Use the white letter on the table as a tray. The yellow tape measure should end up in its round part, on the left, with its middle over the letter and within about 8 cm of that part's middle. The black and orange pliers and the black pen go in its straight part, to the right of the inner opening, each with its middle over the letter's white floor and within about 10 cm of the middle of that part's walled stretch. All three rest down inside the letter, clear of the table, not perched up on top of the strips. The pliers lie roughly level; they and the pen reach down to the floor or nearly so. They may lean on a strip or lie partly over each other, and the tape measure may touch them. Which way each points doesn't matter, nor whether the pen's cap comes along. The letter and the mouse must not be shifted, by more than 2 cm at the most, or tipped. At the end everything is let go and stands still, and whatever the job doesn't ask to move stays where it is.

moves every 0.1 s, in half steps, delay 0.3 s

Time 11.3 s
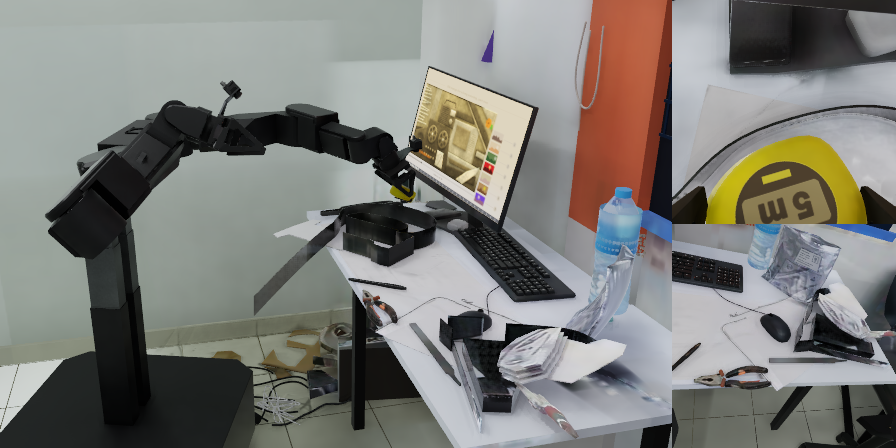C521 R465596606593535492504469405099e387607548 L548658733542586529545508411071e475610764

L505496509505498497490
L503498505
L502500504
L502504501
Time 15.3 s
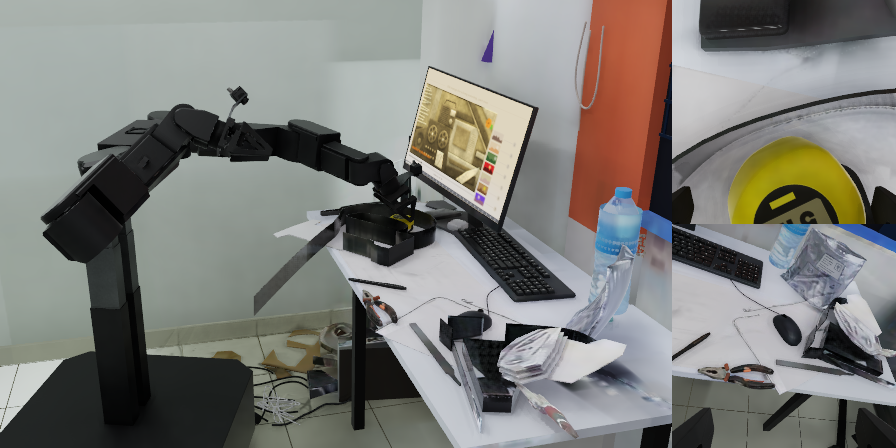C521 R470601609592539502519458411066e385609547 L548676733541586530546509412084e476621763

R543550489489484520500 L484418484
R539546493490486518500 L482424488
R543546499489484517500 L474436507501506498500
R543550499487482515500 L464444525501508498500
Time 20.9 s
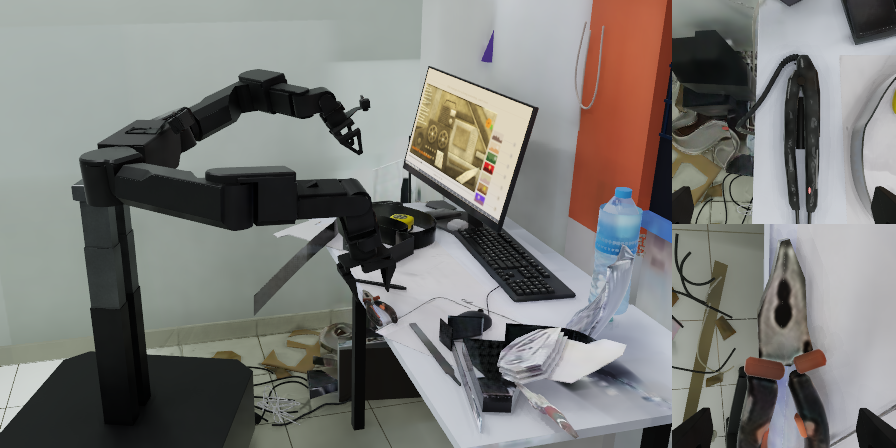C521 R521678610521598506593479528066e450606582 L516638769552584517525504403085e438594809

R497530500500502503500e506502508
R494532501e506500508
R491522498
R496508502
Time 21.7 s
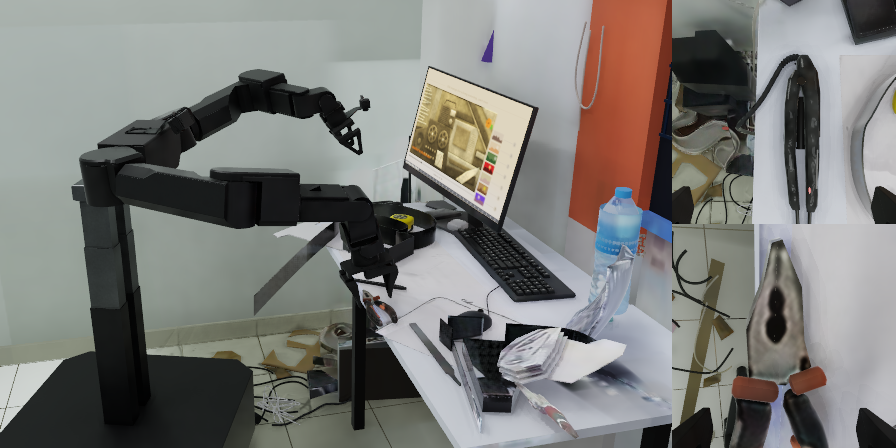C521 R523682610521598505594479528066e451606584 L516638769552584517525504403085e438594809

R497506500
R499504502
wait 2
R500506500
R500512500
R497518500
R496520499502502501500
R493520499
R494514498
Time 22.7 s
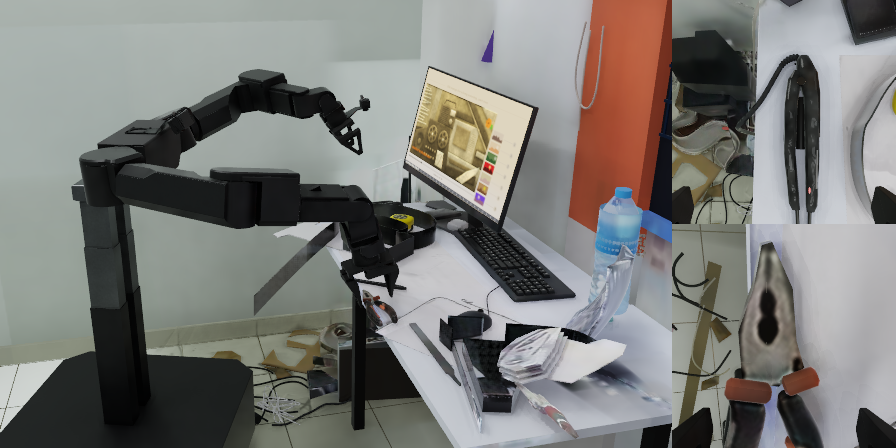C521 R523682611522597506593477528066e451606584 L516638769552584517525504403085e438594809

R494510498
R495510496
R495510496
R495510496
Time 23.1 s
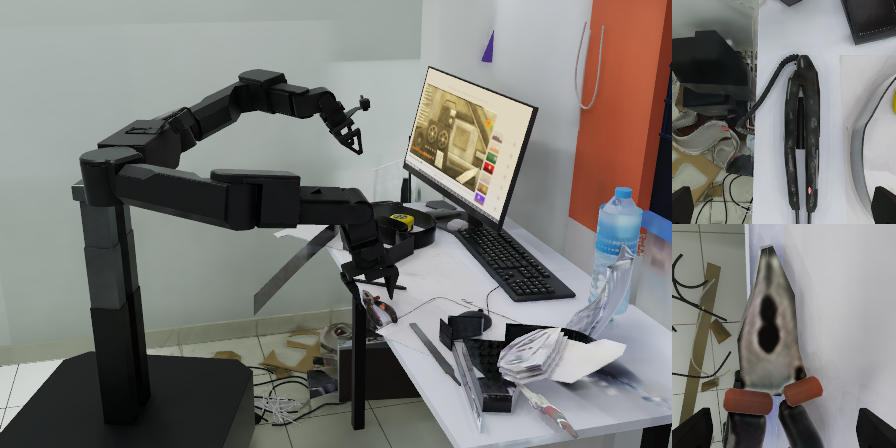C521 R523683611522597506594477527066e451607584 L516638769552584517525504403085e438594809

R497506497
hold
hold
hold
R500500497499500502460
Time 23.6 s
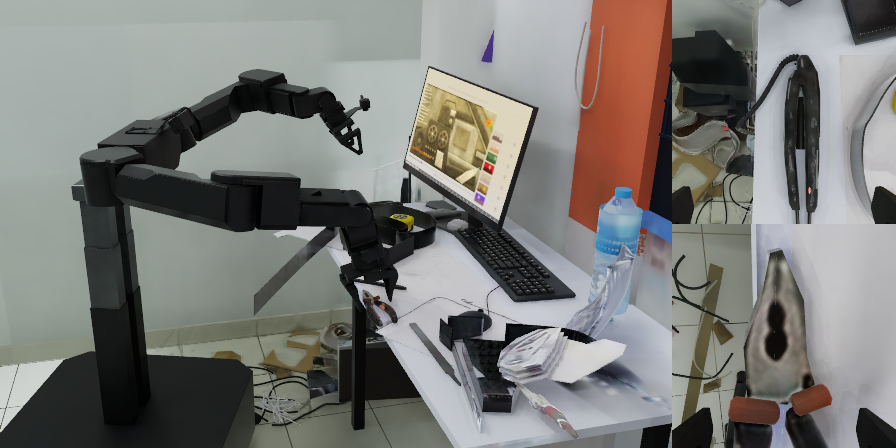C521 R523685611521598506594478527066e451607584 L516638769552584517525504403085e438594809

R500500497499500502460
R501500498498500499460
R502500501498500499460
R500500503500498500460
R499500504500498500460
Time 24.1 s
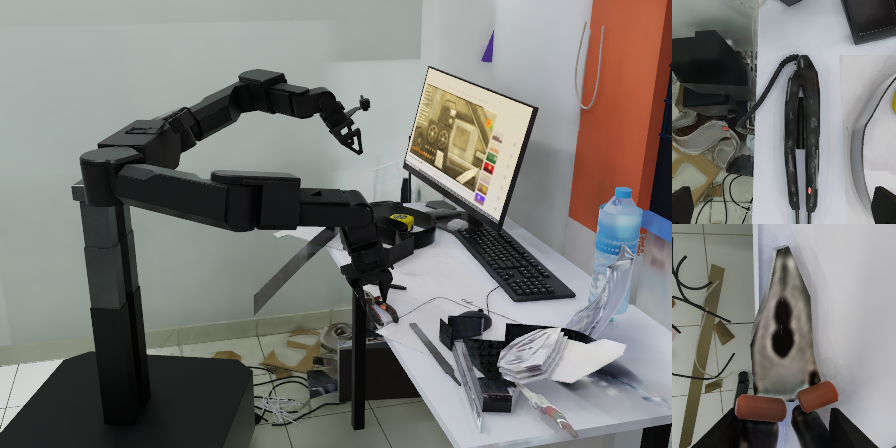C521 R523685610521598506594478527041e451607584 L516638769552584517525504403085e438594809

hold
hold
hold
hold
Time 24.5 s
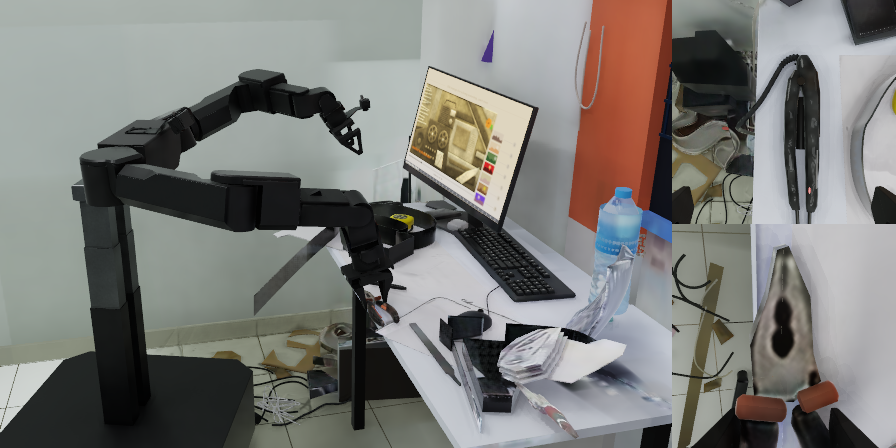C521 R523685610521598506594478527041e451607584 L516638769552584517525504403085e438594809

R499472507500498500490
R500444513500494500490
R503418544501488498490
R515390572501482493490
R519406596502478491490e515432551
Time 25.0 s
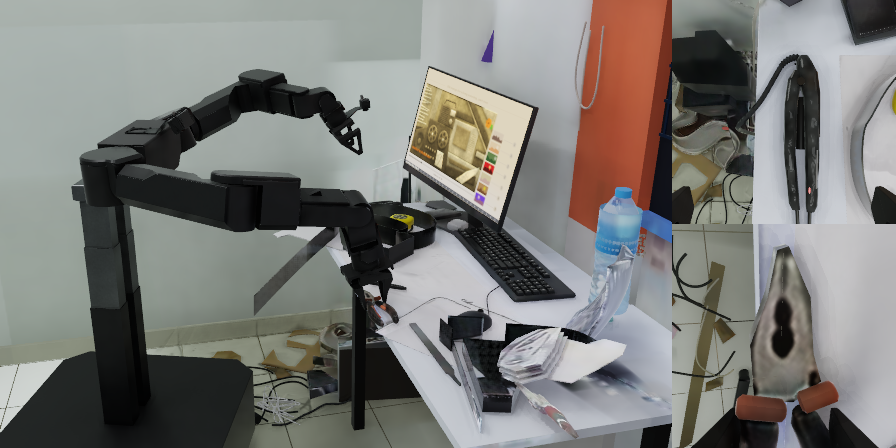C521 R522684610519598505594480527041e452606585 L516638769552584517525504403085e438594809

R517436599502480494490e519444555
R505466579496482499490
R503480549498488499490
R506474549500488497490
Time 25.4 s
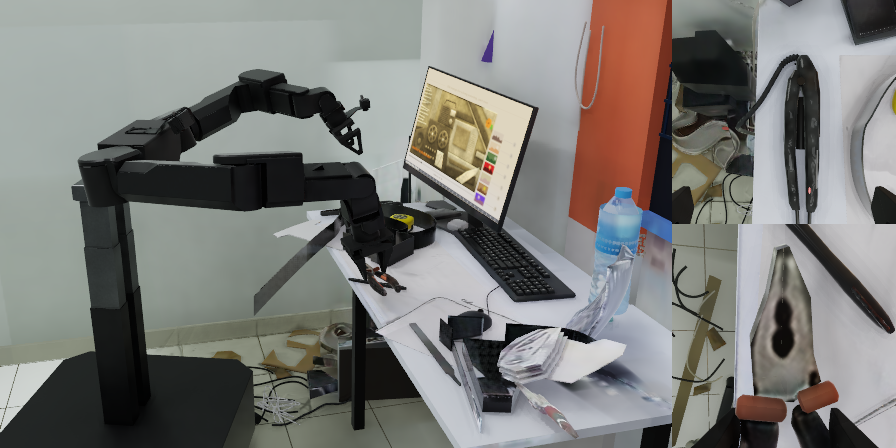C521 R523671623520598509591479536041e453599590 L516638769552584517525504403085e438594809

R507468560498486496490
R509464580499484494490e516460560
R510464563499488494490e509458552
R509464549495488493490
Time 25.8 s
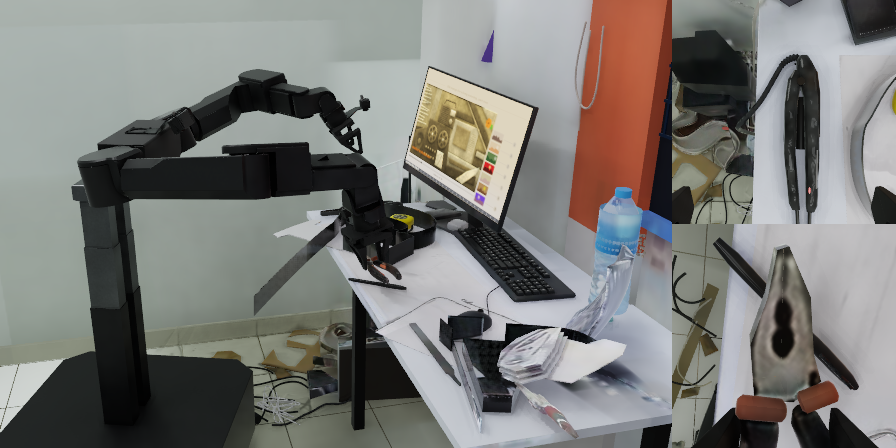C521 R522670633517598510588481543041e456596597 L516638769552584517525504403085e438594809

R508470556498488496490
R510470573498484496490
R510470560498488496490
R515464551499492494490e504468552
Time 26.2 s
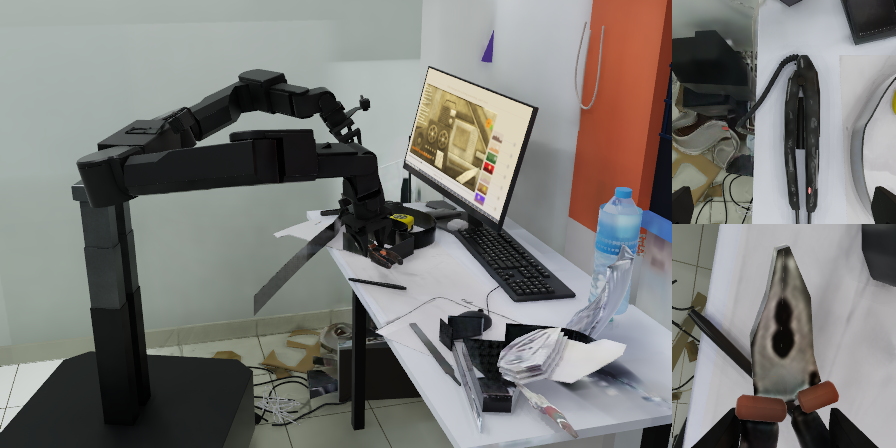C521 R523668646517598512584480551041e459592606 L516638769552584517525504403085e438594809

R518460554501492493490e501464555
R518456569496488492490
R511466559499488494490
R513468550499490494490
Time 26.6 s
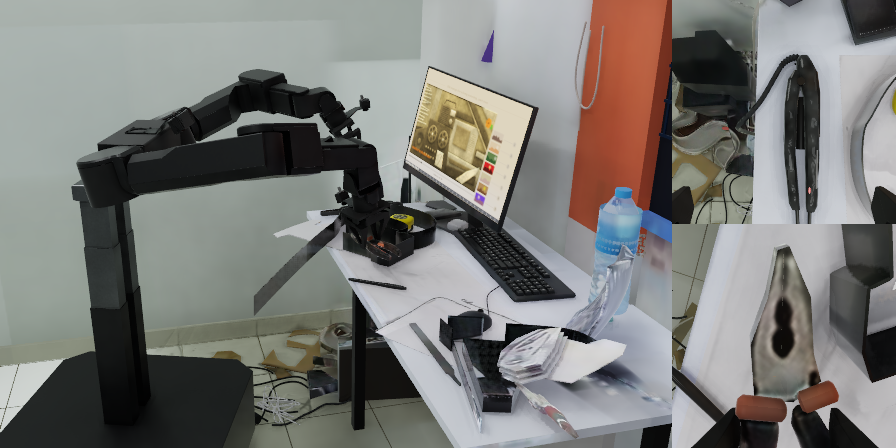C521 R522667658514598513579481558041e461591615 L516638769552584517525504403085e438594809

R516464552499492494490
R518460566499490494490
R512462561501488493490
R514464543499492492490
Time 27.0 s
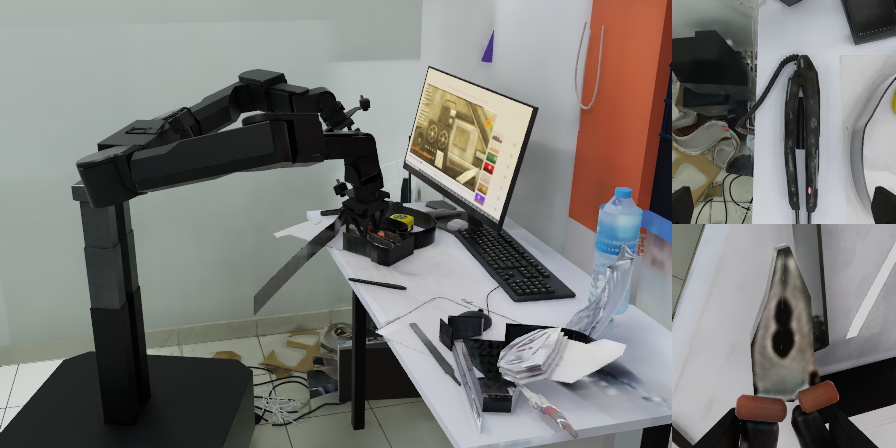C521 R523665669513598514574481564041e463589625 L516638769552584517525504403085e438594809

R517464530501496493490e491476539
R516464534499496494490e492478545
R512466533498494493490
R515470523498496493490
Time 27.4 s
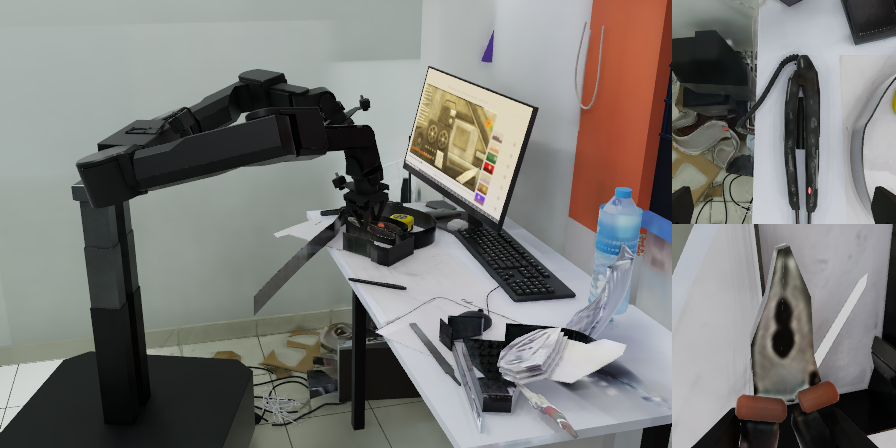C521 R523664680512598515569481570041e463588634 L516638769552584517525504403085e438594809

R513472516
R513472516499500494490
R510472516499498494490
R513472513498498493490
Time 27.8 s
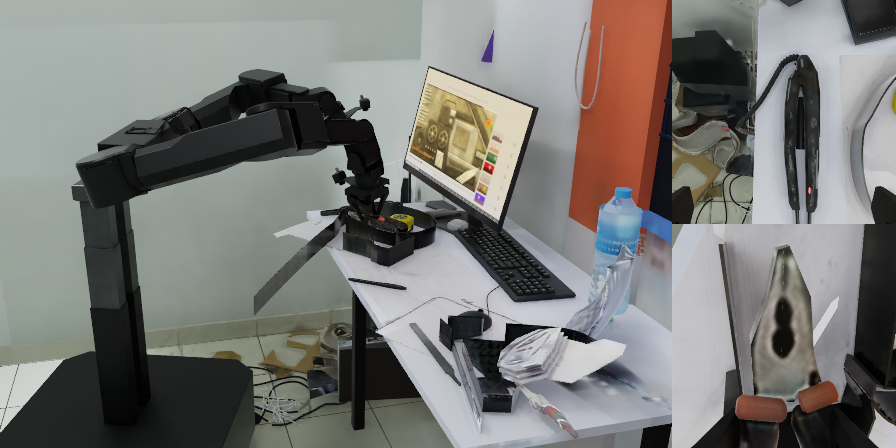C521 R523662686512598516566481572041e463587640 L516638769552584517525504403085e438594809

R513472513498498493490
R514472509499498494490
R513472500499500494490
R514472496499502492490
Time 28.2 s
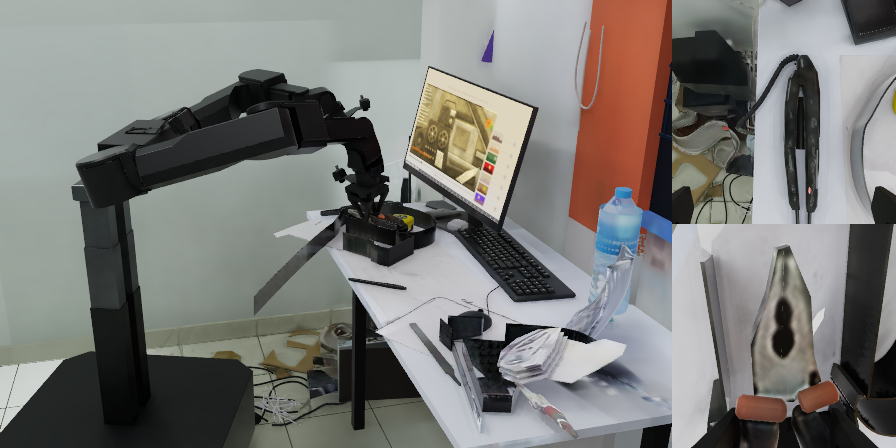C521 R523662689511598516565481574041e463587643 L516638769552584517525504403085e438594809

R513472497498502493490
R507474501
R510474498
R510480498
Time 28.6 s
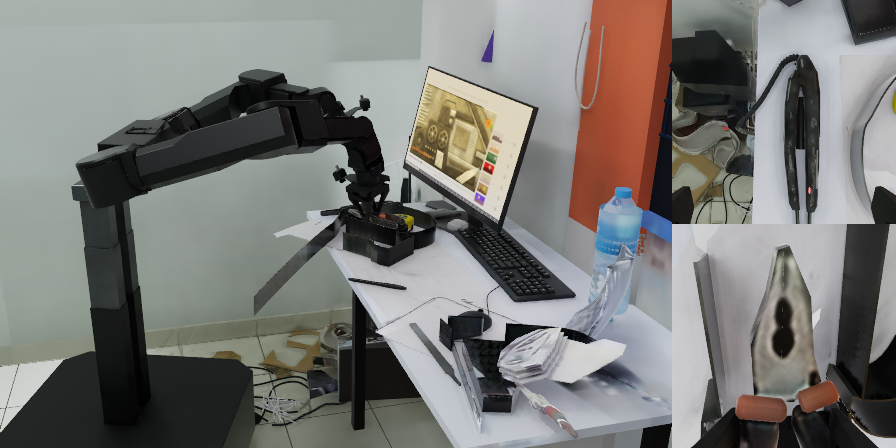C521 R524662690512598515564481574041e463587645 L516638769552584517525504403085e438594809

R506490499
hold
hold
hold
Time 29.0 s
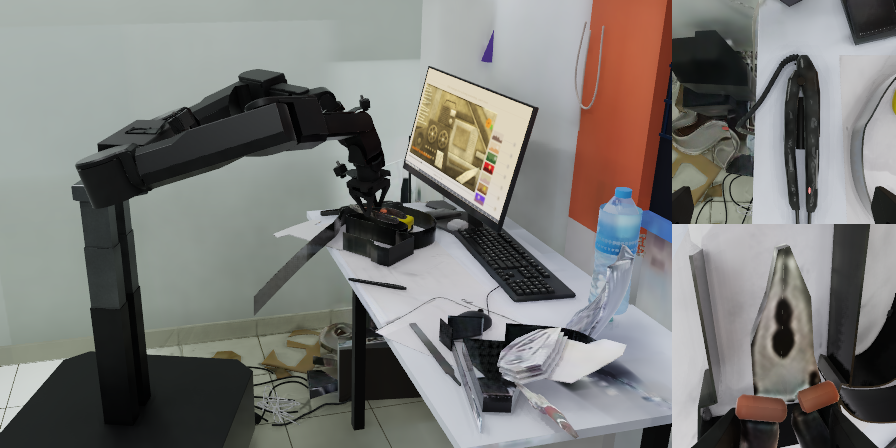C521 R525658690513598516564479574041e462585645 L516638769552584517525504403085e438594809

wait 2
R500516516
R500532531501498498490
R495562537
R492584532503498505490
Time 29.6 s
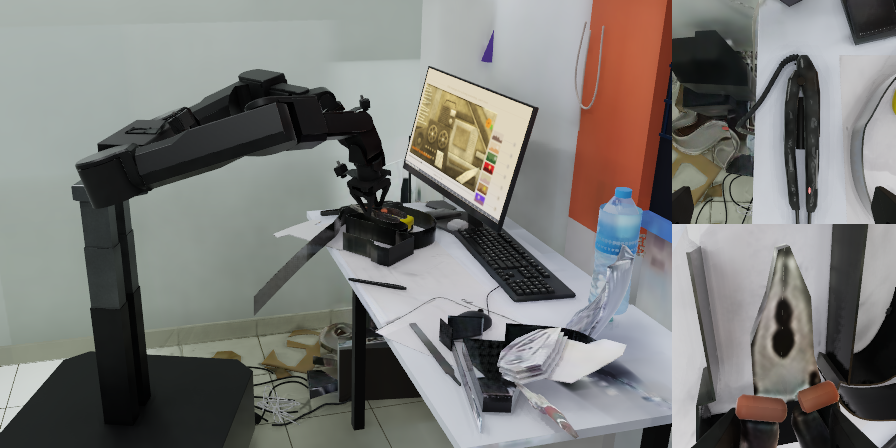C521 R525658690514598515564479574041e462586646 L516638769552584517525504403085e438594809

R488578518504500511490
R488568511504500508490
R496558502
R494558498
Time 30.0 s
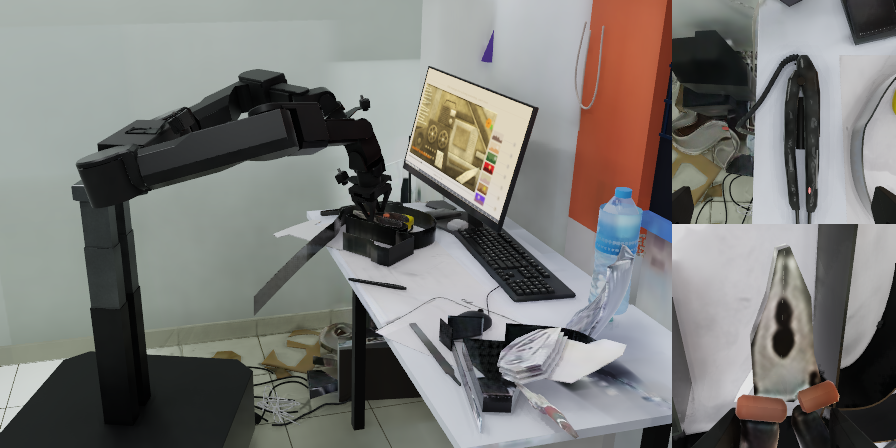C521 R526666695516597515563478575041e463590649 L516638769552584517525504403085e438594809

R490560500501500506490
R488556498501500506490e513544487
R491544498e511538486
R486538507506502508490
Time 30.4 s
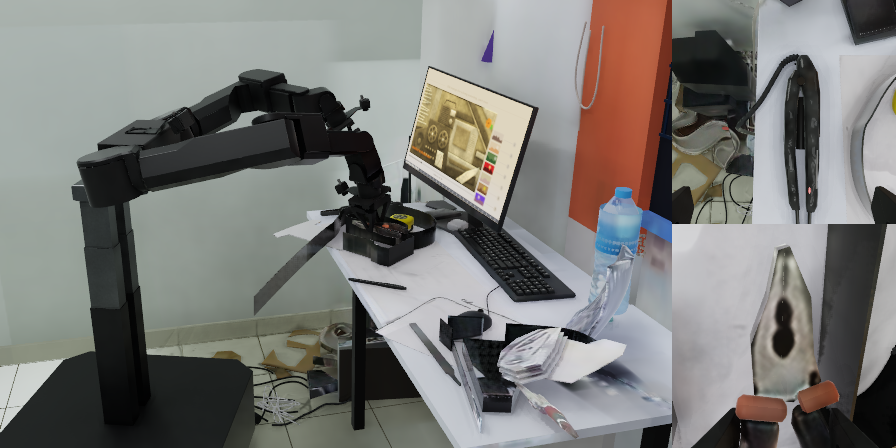C521 R527673696517597516562477575041e465595650 L516638769552584517525504403085e438594809

R490534500505502507490
R493532499503502505490
R493532499503502505490
R494534498503502505490
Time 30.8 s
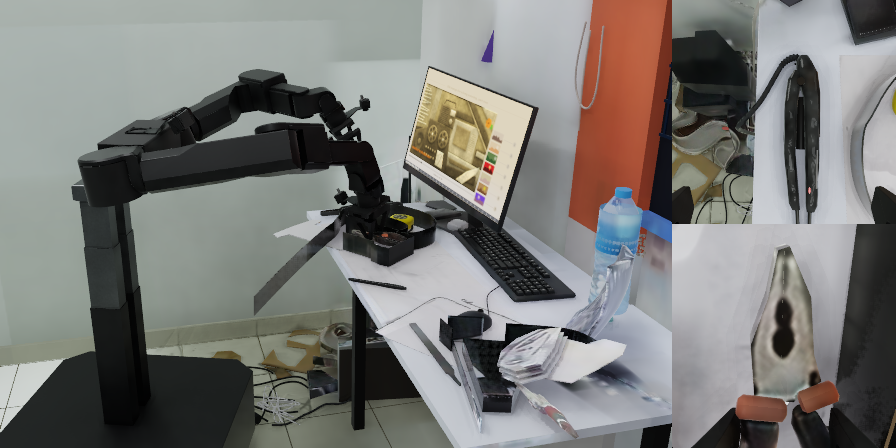C521 R526678696517598515562478575041e466599649 L516638769552584517525504403085e438594809

R493528496
R493524496
R493520496
R493520496
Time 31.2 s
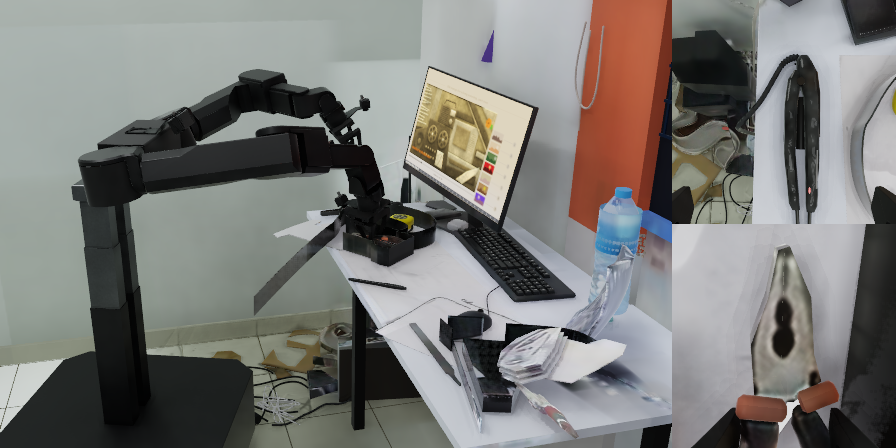C521 R526680696516598515562478575041e467601649 L516638769552584517525504403085e438594809

R493520496
R493520496
R494516498
R497508500
hold
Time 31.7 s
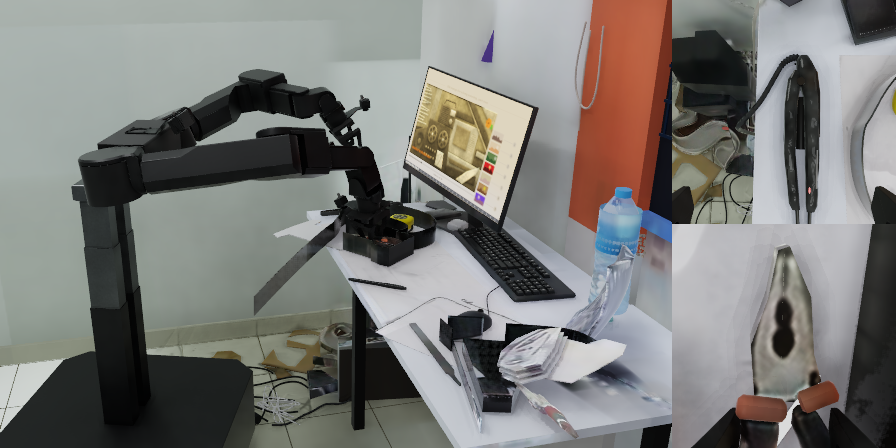C521 R526682696515598515563478575041e467602649 L516638769552584517525504403085e438594809

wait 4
R500500500500500500514
R500500500500500500508
R500500500500500500507
hold
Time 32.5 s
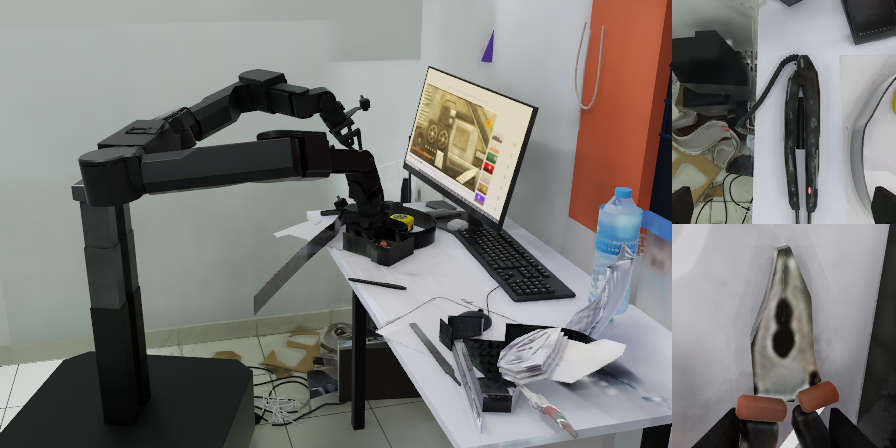C521 R526683696514598516563479575041e467603649 L516638769552584517525504403085e438594809

hold
hold
R498478496
R497454495
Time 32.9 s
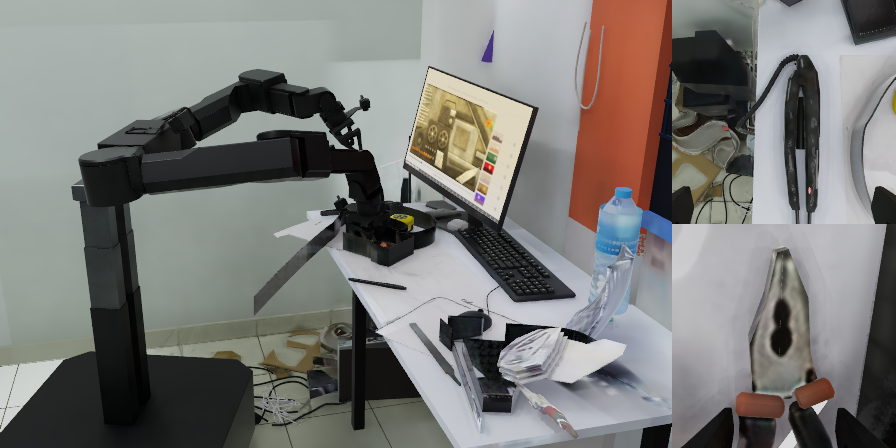C521 R526683696514598516563478575047e467603648 L516638769552584517525504403085e438594809

R493416489
R496376489
R494396466500490500500
R488440446498486506500
R484476425491488508500
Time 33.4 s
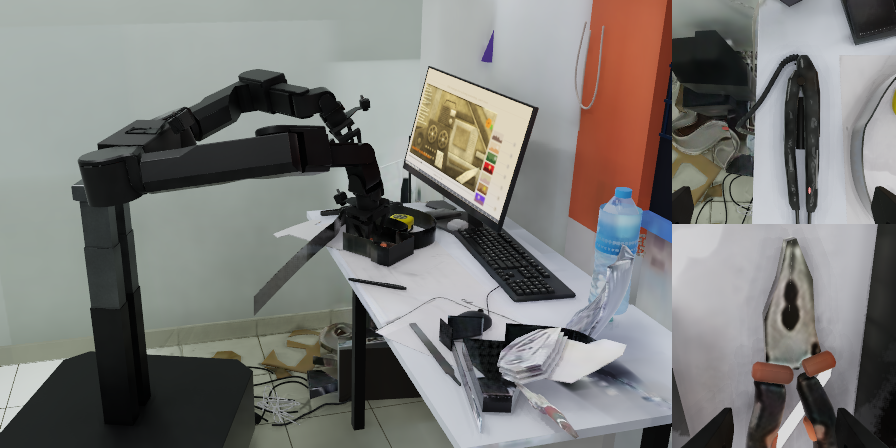C521 R525675694513598515565480574047e466599646 L516638769552584517525504403085e438594809

R484490422491488508500
R483490426494484508500
R486488423494484508500
R489492444492492504500
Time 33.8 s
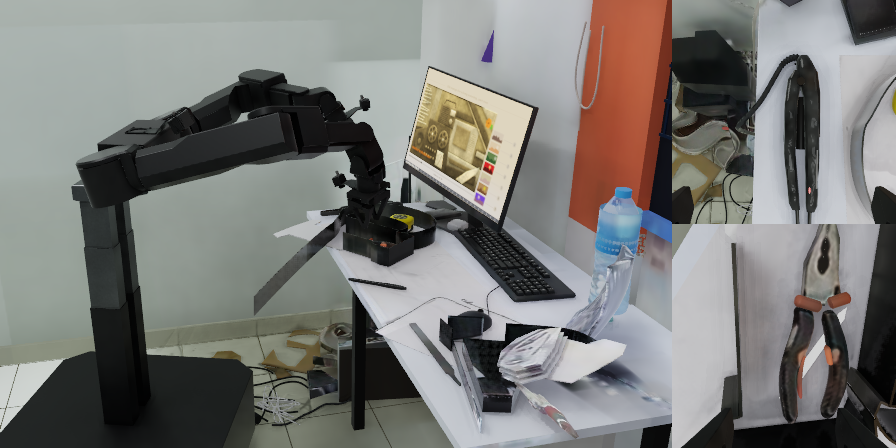C521 R523665684506598516560483578047e464589639 L516638769552584517525504403085e438594809

R488494446493492505500e495496459
R483492442495486509500e495496452
R480496429498488512500
R488500449496492505500
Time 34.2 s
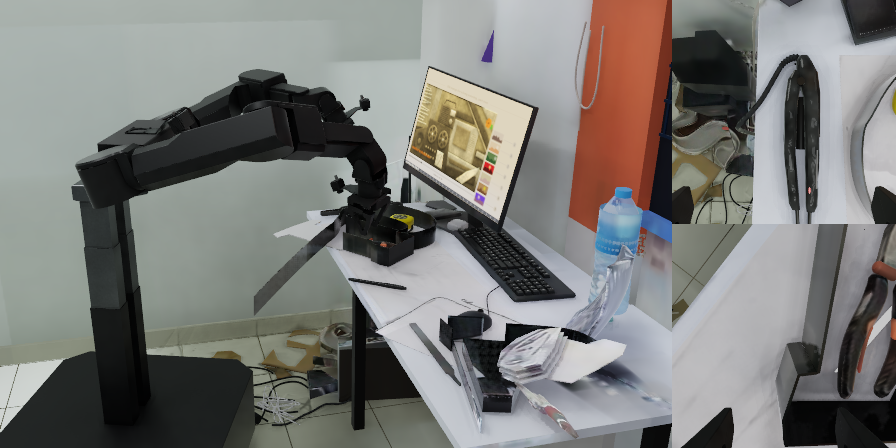C521 R521664671501599513554489583047e462585632 L516638769552584517525504403085e438594809

R485508452495490506500
R486508444496486507500e495508459
R486514426491488508500e495512449
R487512453499494507500
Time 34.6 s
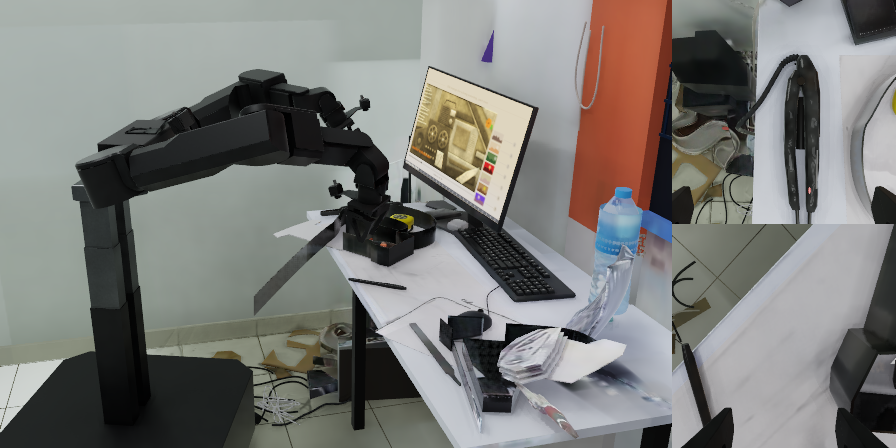C521 R519664660494599513549492587047e461585624 L516638769552584517525504403085e438594809

R482534480499494507500
R481542492498492509500
R484544484498492509500e509538476
R487538479498496506500e506538471
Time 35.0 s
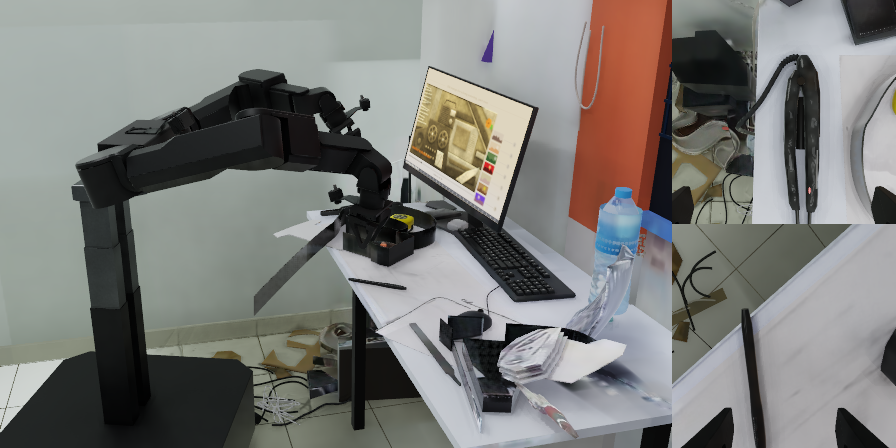C521 R519664648491599509544496589047e460586617 L516638769552584517525504403085e438594809

R485532493505498507500
R486520499501496506500
R490516500
R490520497e503522487
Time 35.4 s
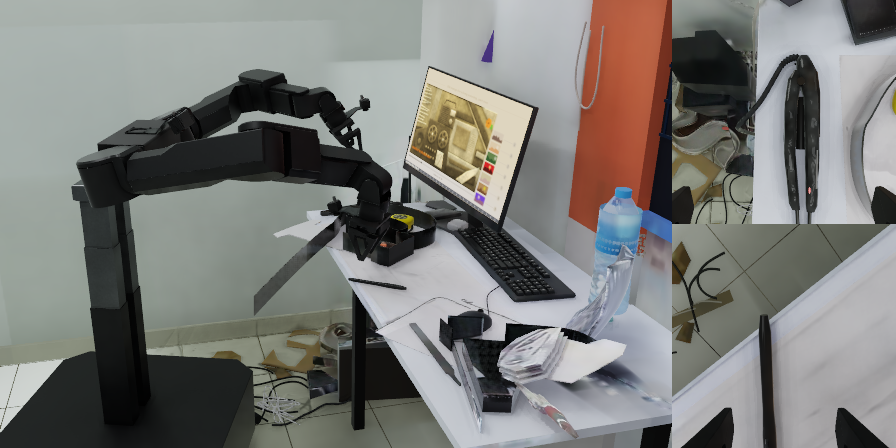C521 R518671645488599507541498591047e462591614 L516638769552584517525504403085e438594809

R489524494499496504500e503526484
R486526499502496507500
R490516500
R493506502
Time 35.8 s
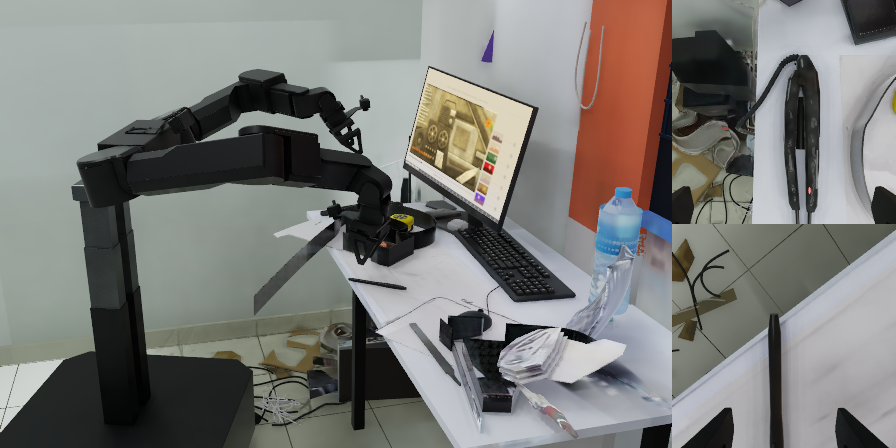C521 R518672643487599507540499591047e462593613 L516638769552584517525504403085e438594809

R493504502
R493504502
R493504502
R493504502
R496504502
R497504500
hold
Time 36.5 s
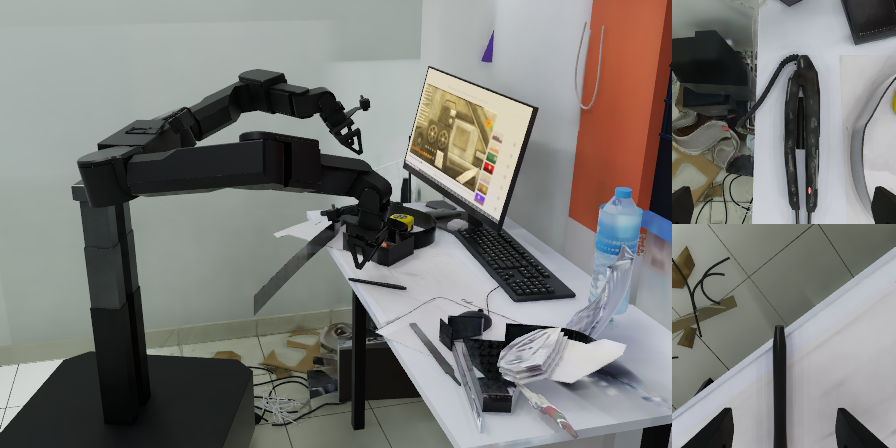C521 R517674643486599507540499592047e462595611 L516638769552584517525504403085e438594809

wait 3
R496520499500500500477
R493534499500500500477
R487540503503500503487
R490528502
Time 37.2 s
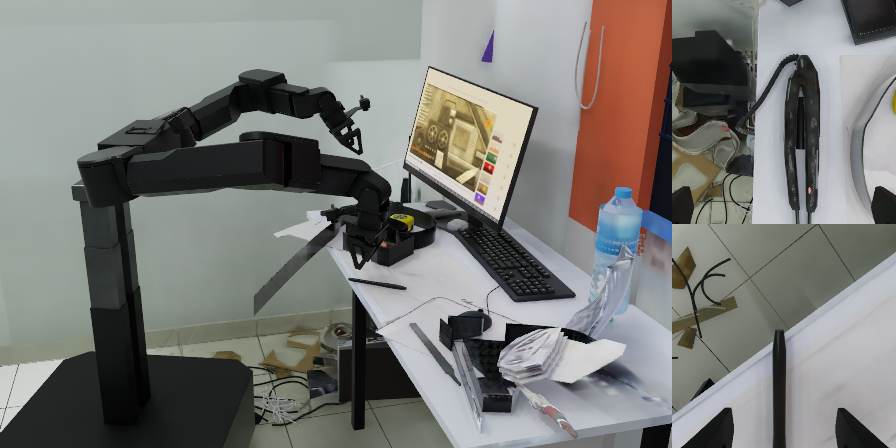C521 R517675643486599506539500592042e462596611 L516638769552584517525504403085e438594809

R495514503
R497508503
R496512505
R496514505
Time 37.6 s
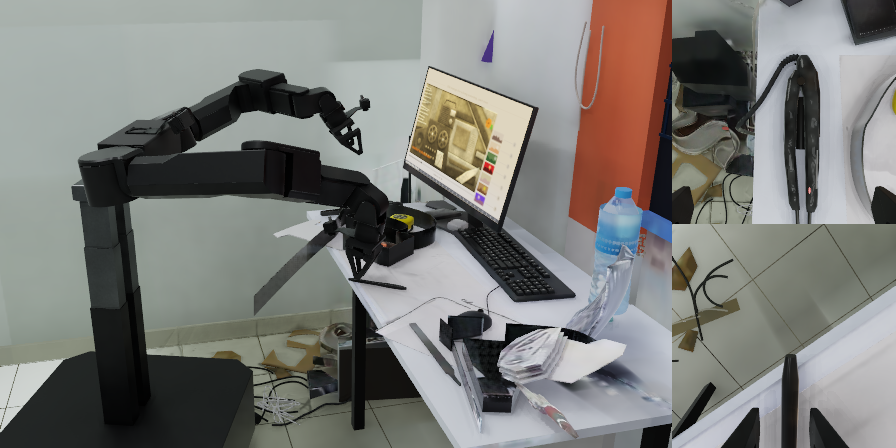C521 R515682643485599506538501592023e463600610 L516638769552584517525504403085e438594809

R495514506e502522488
R496510505e500520487
R496508505
R495506503
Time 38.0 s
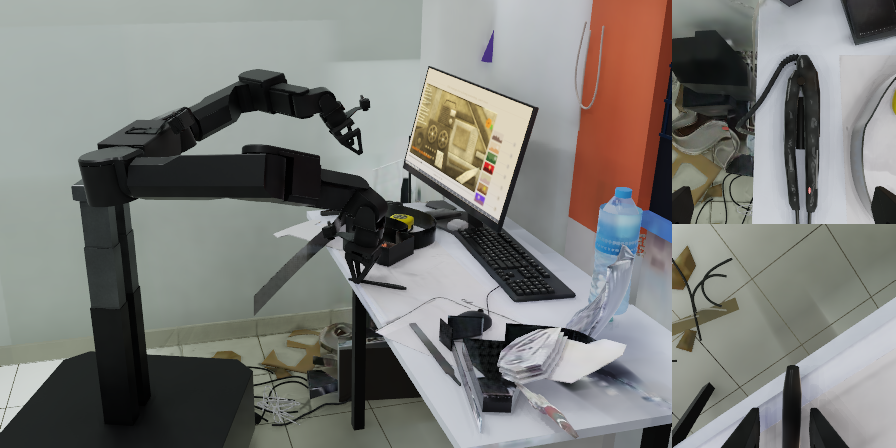C521 R514685643485599505538501592023e463602610 L516638769552584517525504403085e438594809

R495506503
R495506503
R495506503
R495506503
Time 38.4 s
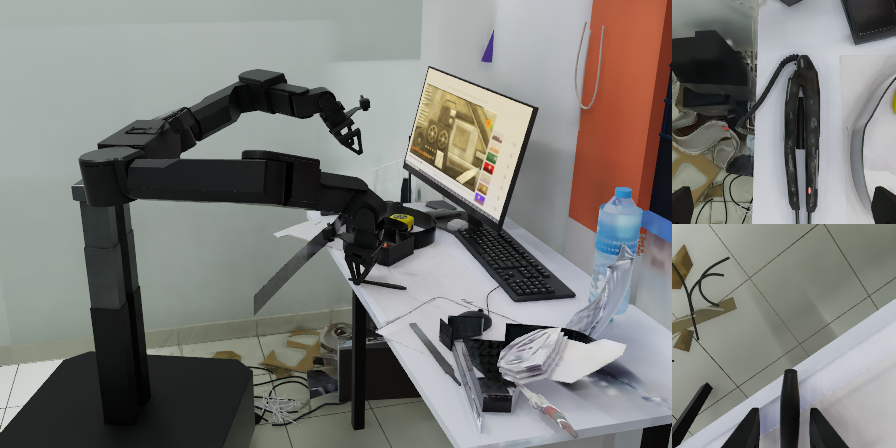C521 R515686643486599506538499592023e463603608 L516638769552584517525504403085e438594809

R495506503
R495506503
R495506503
R495506503
R495504503
R496504505
R497504503
R497504503
R497504503
R497504503
R497504503
R496504502
R496504502
R497504503500502503477
R497506503500500503477
R499504507500498500488
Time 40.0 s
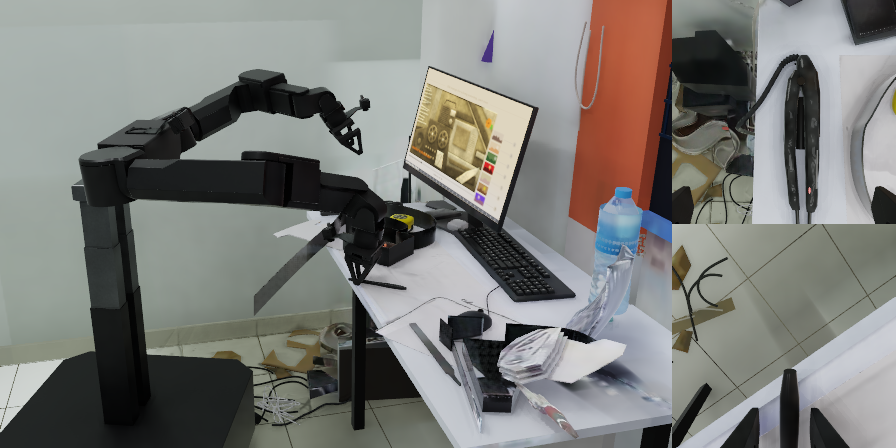C521 R515686643486599507539499592023e463604608 L516638769552584517525504403085e438594809

R501504508500498500493
R499476514500498500493
R498448519501500498493
R497412544504504495493
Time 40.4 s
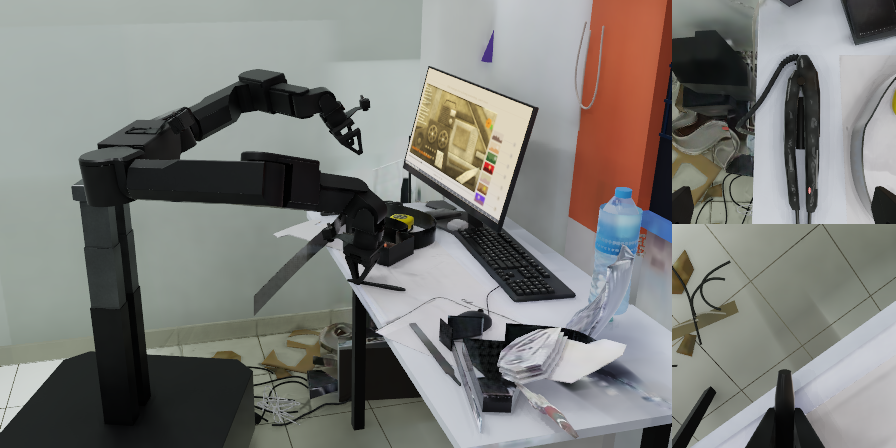C521 R514686642485599507541500591008e463604607 L516638769552584517525504403085e438594809

R504382561505508491493
R516384575506506484493
R515408580506506484493
R503440578506508489493e502470533
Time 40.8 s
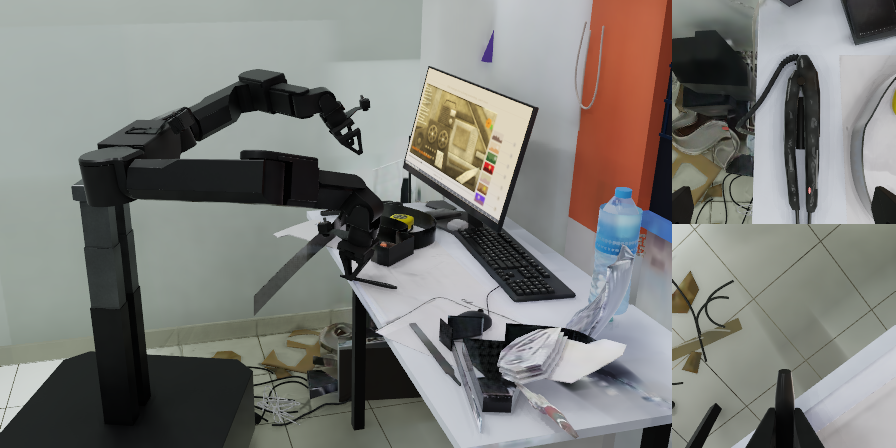C521 R509682646480598509544500590008e463602608 L516638769552584517525504403085e438594809

R506454552503506490493e498470527
R510454547502506488493
R510446557505510488493
R508444579507510488493
